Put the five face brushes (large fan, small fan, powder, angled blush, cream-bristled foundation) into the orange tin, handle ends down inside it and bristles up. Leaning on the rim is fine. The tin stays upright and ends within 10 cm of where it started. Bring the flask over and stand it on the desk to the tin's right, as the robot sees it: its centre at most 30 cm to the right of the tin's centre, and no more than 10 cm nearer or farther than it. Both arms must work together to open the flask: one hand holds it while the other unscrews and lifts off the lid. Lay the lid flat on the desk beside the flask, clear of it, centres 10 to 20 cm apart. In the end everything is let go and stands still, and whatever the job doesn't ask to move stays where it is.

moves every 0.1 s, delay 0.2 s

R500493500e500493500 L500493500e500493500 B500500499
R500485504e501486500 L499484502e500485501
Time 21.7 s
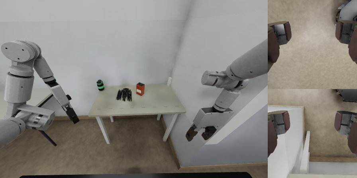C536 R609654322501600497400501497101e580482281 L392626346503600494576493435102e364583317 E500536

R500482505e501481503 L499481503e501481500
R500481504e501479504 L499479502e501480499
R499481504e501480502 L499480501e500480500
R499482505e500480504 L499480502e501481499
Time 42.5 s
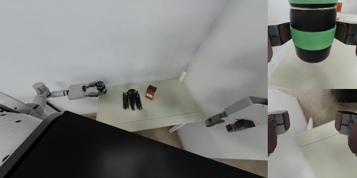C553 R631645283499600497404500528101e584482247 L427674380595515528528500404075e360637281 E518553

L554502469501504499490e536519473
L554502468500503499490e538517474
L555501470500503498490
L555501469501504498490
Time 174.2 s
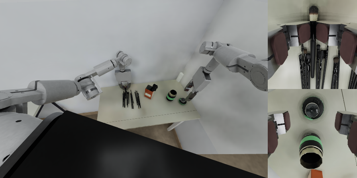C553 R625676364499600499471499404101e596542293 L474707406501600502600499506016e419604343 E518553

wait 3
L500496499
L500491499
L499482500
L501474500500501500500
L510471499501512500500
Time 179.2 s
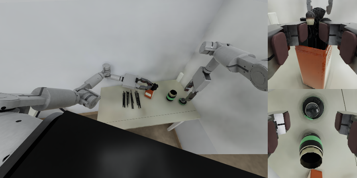C553 R625676364499600499471499404101e596542293 L542669386597519486486501401031e408623329 E518553

hold
hold
hold
hold
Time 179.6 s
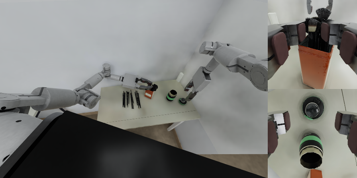C553 R625676364499600499471499404101e596542293 L542669386597519486486501401044e408623329 E518553

hold
hold
hold
hold
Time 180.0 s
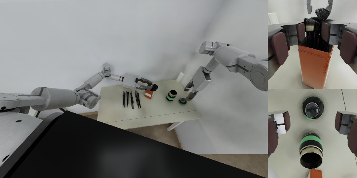C553 R625676364499600499471499404101e596542293 L542669386597519486486501401045e408623329 E518553

hold
hold
hold
hold
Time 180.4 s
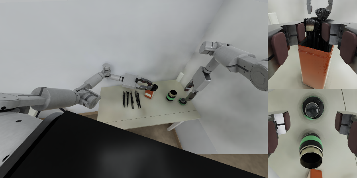C553 R625676364499600499471499404101e596542293 L542669386597519486486501401045e408623329 E518553

hold
hold
hold
L497497501
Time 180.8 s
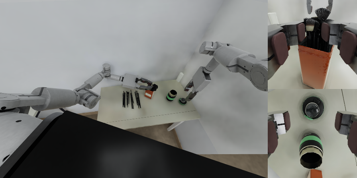C553 R625676364499600499471499404101e596542293 L542669386597519486486501401044e407623329 E518553

L493495502
L483492503500498500500
L475488504
L465485504500497500500
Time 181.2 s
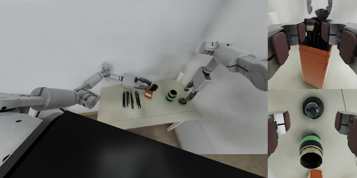C553 R626676364499600499471499404101e596542293 L539668386597519487486501401044e405624328 E518553

L460481506500496500500e464514480
L463486504501496501500
L469487504501497501500
L479491502
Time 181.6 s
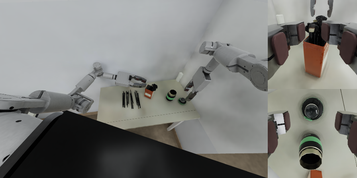C553 R625676364499600499472499404101e596542293 L525661388598519491491500400045e394629322 E518553

L487495503500498500500
L495497501
hold
hold
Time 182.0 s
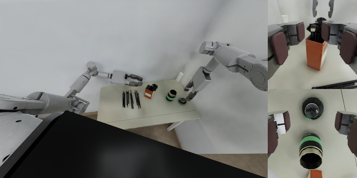C553 R625676364499600499472499404101e596542293 L517658389598519494494501400045e387630318 E518553

hold
hold
hold
hold
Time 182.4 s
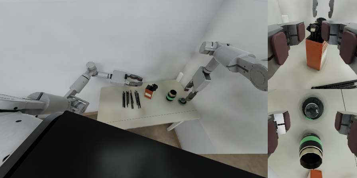C553 R625676364499600499471499404101e596542293 L517658389598519494494501400044e387631318 E518553

hold
hold
hold
hold
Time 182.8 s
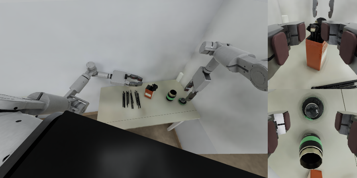C553 R625676364499600499471499404101e596542293 L517658389598519494494501400044e387631318 E518553

hold
hold
hold
hold
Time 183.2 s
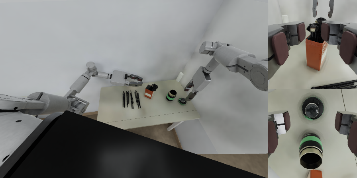C553 R625676364499600499471499404101e596542293 L517658389598519494494501400045e387631318 E518553

hold
hold
hold
hold
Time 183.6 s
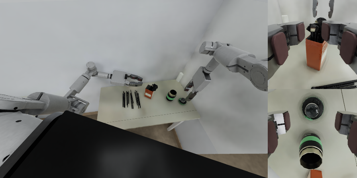C553 R625676364499600499471499404101e596542293 L517658389598519494494501400045e387631318 E518553

hold
hold
hold
hold
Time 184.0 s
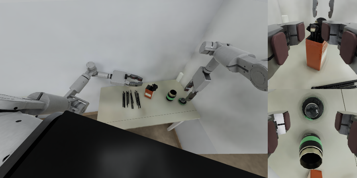C553 R625676364499600499471499404101e596542293 L517658389598519494494501400044e387631318 E518553

hold
hold
hold
hold
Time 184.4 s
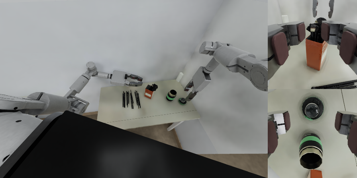C553 R625676364499600499471499404101e596542293 L517658389598519494494501400044e387631318 E518553

hold
hold
hold
hold
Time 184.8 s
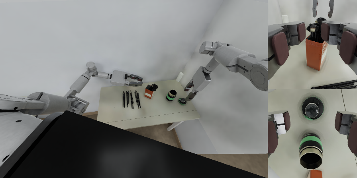C553 R625676364499600499471499404101e596542293 L517658389598519494494501400044e387631318 E518553

hold
hold
hold
hold
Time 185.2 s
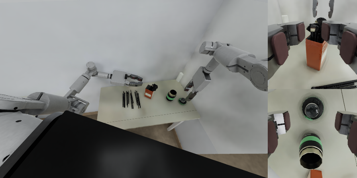C553 R625676364499600499471499404101e596542293 L517658389598519494494501400045e387631318 E518553

hold
hold
hold
hold
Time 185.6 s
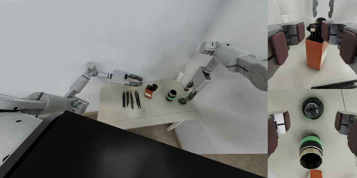C553 R625676364499600499471499404101e596542293 L517658389598519494494501400045e387631318 E518553

hold
hold
hold
hold
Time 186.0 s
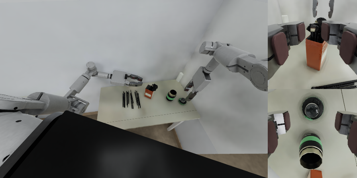C553 R625676364499600499471499404101e596542293 L517658389598519494494501400044e387631318 E518553

hold
hold
hold
hold
